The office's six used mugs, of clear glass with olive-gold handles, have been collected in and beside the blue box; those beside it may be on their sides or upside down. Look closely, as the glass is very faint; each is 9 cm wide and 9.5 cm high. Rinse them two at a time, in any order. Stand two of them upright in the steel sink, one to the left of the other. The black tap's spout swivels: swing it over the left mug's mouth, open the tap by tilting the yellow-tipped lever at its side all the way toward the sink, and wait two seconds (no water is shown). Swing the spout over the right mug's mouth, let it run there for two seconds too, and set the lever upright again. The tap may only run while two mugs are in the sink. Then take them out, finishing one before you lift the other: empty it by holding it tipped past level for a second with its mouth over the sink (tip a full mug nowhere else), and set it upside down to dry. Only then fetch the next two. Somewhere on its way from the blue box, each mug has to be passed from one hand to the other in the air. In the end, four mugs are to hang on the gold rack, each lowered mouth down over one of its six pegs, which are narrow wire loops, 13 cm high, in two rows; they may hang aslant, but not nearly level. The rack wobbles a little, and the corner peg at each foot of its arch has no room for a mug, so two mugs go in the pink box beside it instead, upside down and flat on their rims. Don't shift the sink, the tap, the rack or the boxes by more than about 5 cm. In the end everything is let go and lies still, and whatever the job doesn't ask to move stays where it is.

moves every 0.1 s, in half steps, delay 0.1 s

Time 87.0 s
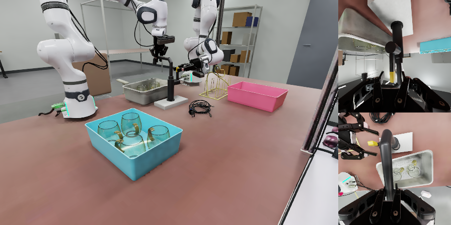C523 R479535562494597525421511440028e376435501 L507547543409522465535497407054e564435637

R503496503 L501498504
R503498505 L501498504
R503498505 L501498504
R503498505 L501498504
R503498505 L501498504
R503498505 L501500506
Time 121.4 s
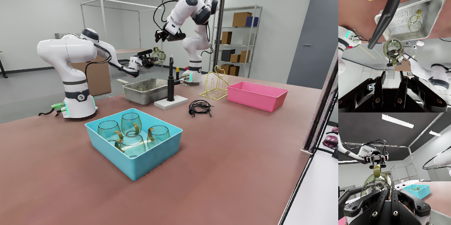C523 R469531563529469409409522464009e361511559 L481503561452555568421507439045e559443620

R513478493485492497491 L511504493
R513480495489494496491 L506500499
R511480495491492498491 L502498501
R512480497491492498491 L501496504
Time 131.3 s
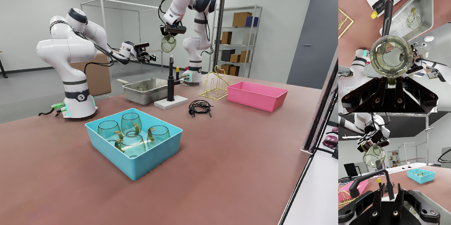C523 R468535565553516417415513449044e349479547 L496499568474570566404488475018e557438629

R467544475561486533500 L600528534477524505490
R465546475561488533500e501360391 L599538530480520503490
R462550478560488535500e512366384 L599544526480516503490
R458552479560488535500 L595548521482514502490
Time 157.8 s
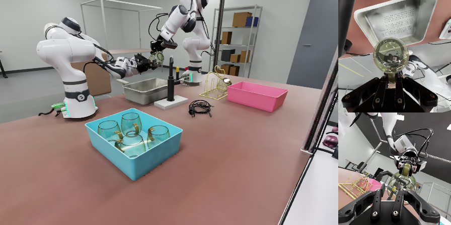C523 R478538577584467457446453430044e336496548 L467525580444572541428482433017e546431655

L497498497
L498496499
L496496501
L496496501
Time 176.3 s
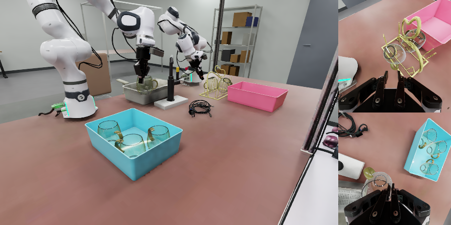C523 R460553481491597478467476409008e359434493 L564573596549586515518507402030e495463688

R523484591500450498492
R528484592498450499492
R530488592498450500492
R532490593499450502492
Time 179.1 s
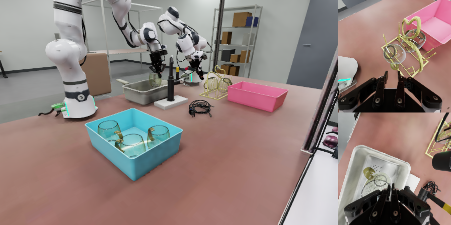C523 R481566567522597493593477470008e404440493 L564573596549586515518507402030e495463688

R514552517
R514540517
R514534515499502494492
R514530515499502494492
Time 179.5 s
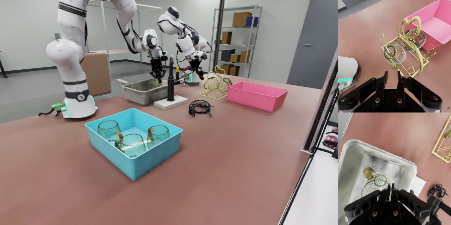C523 R481576568521598493593478471008e412443494 L564573596549586515518507402030e495463688

R511524514499502494492
R513522513499502494492
R513520513499500494492
R513520513499500494492
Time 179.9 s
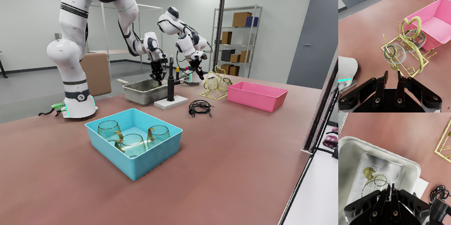C523 R481580568520598493593478471008e415445495 L564573596549586515518507402030e495463688

R513516513499500494492
R511516514499502494492
R511514514499502494492
R511510512499502494492
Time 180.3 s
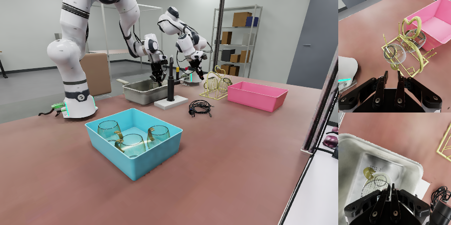C523 R481582568520598493593479471008e416446495 L564573596549586515518507402030e495463688

R511506512499502494492
R513502511499500494492
R513500511498500492492
R513500511498500492492
R511500512499500494492
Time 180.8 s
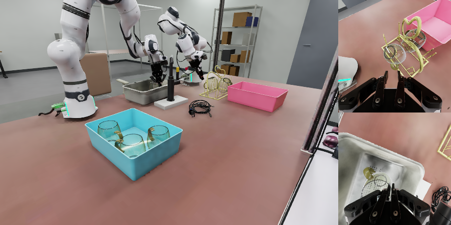C523 R482583568521597493593478471008e417447496 L564573596549586515518507402030e495463688

R509502510499502496536
R506502507500502498536
R504502501500500498536
R501504498498500500525
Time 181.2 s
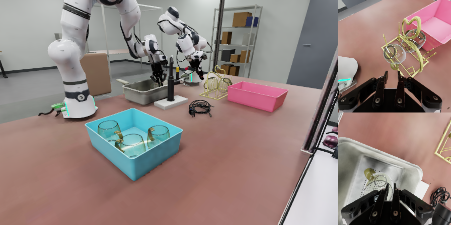C523 R483582570523597493592476470032e417447496 L564573596549586515518507402030e495463688

R497506495498500500512
R497506495
R495504495
R497502497
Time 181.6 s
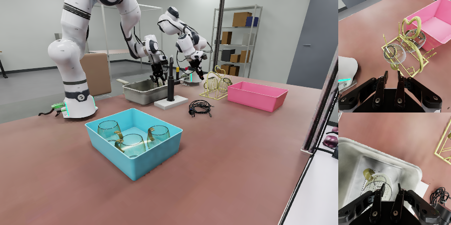C523 R483583570523597493592476470044e417447496 L564573596549586515518507402030e495463688

R497500497
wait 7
R496490499
R494480501
R488456501
R484430502
R476412483500504502500
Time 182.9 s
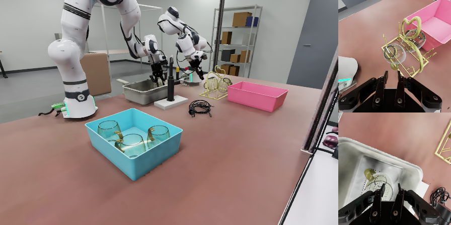C523 R483582570523597493592476470044e416447496 L564573596549586515518507402030e495463688

R471404464500506502500
R470424431503506503500
R468448405503508503500
R465470387503510503500
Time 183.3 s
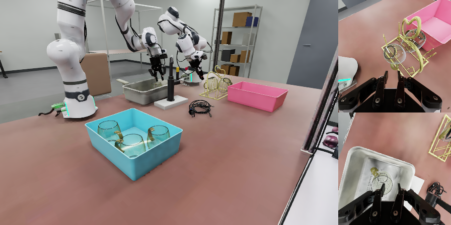C523 R480571568522597493591477466044e408441494 L564573596549586515518507402030e495463688

R467484386505510503500
R470488390507512503500
R471488392506512501500
R473486393508514500500
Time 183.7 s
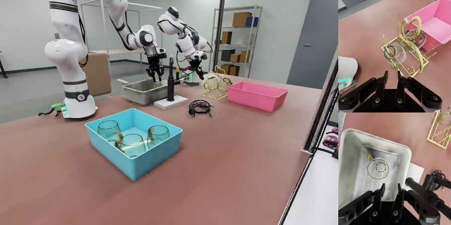C523 R477569554518598493589481458044e397436491 L564573596549586515518507402030e495463688

R475486395508514500500
R479486392508518500500
R481486392508520498500
R483486393510524500500
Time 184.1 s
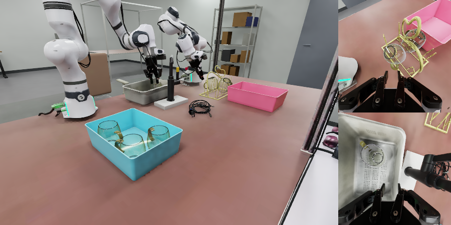C523 R473570540514599494585485449044e387434490 L564573596549586515518507402030e495463688

R481486393512526499500
R483486393512528499500
R482488395512530499500
R480488398513532501500
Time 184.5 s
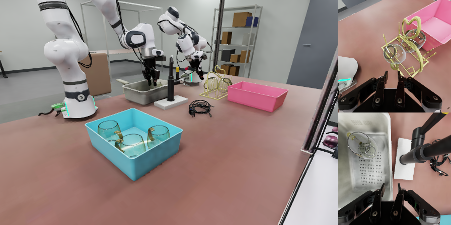C523 R470569523509600497575491434044e379433488 L564573596549586515518507402030e495463688

R481490400515534501500
R479490400515536503500
R478490398515536505500
R476488399515538505500
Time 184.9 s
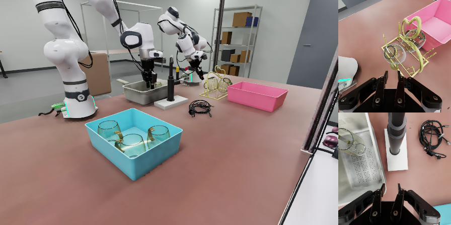C523 R468570509506600502560498420044e374432486 L564573596549586515518507402030e495463688

R476488399515540505500
R475488401515540505500
R473488404515538505500
R471490404515534505500
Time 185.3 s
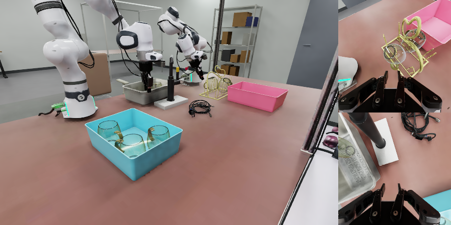C523 R466570496502600507543505410044e372432485 L564573596549586515518507402030e495463688

R472490406517532502500
R470490408515530503500
R468488409515528501500
R467488411512524499500
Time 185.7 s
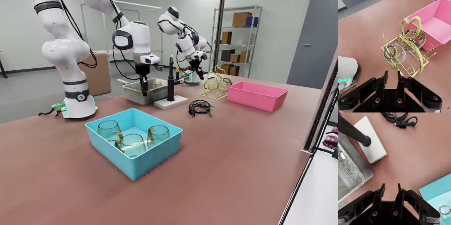C523 R462571480499599513523513404044e370432483 L564573596549586515518507402030e495463688

R467488413512522499500
R465488414512520497500
R465488414512518497500
R464488414510516498500
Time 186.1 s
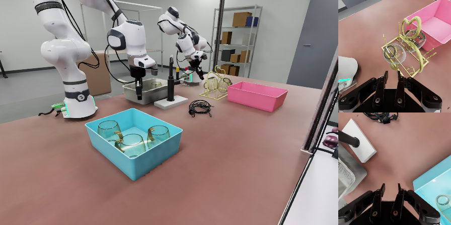C523 R458571468498599517512517402044e370432481 L564573596549586515518507402030e495463688

R463488412508514498500
R463488412505510497500
R463488410505508497500
R465488410505506497500
